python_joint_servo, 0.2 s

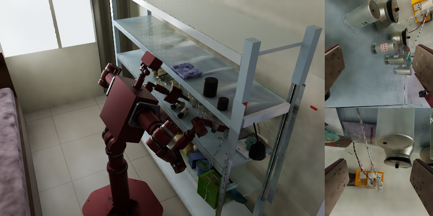R joints 154 -103 -73 -123 2 100 150, 629 -290 116, 84 12 -53, -19 98 -8, 58. L joints 7 88 -19 -120 -8 88 -123, 571 44 128, 72 -50 -47, 15 -55 82, 63. Base. Camera -418 -1362 1245, 41 72 -56, 87 -49 0
right.servo_j([2.689, -1.797, -1.273, -2.142, 0.027, 1.748, 2.613])
right.gripper.move(0.058)
left.servo_j([0.115, 1.538, -0.332, -2.089, -0.144, 1.544, -2.145])
left.gripper.move(0.063)
base.move(0.000, 0.000, 0.000)

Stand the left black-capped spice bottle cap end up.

right.servo_j([2.728, -1.720, -1.247, -2.141, 0.105, 1.791, 2.506])
left.servo_j([0.072, 1.518, -0.214, -2.159, -0.084, 1.744, -2.003])
left.gripper.move(0.062)
